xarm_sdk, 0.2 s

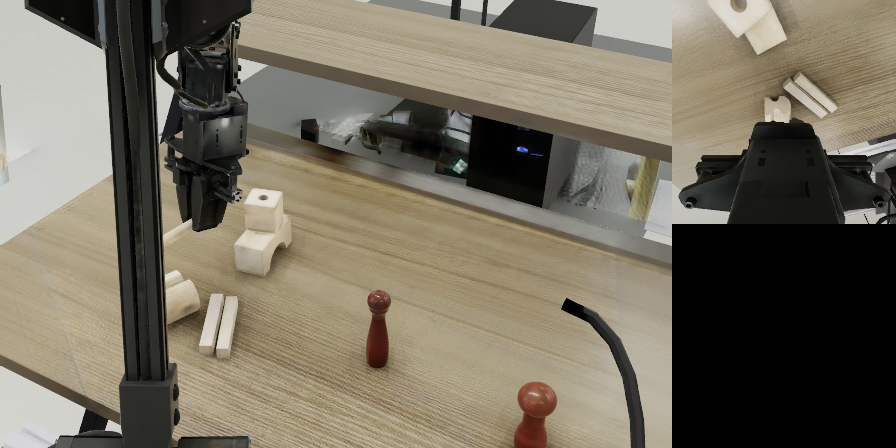R 265 169 91, -22 -3 -98, -32 -94 10, 8. Camera -230 -240 502, 73 41 -56, 49 -87 0
arm.set_servo_cartesian([265.4, 168.7, 91.4, 174.3, 11.3, -19.9])
arm.set_gripper_position(128)

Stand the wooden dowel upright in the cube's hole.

arm.set_servo_cartesian([277.2, 173.3, 131.1, 171.8, 1.9, -18.7])
arm.set_gripper_position(0)
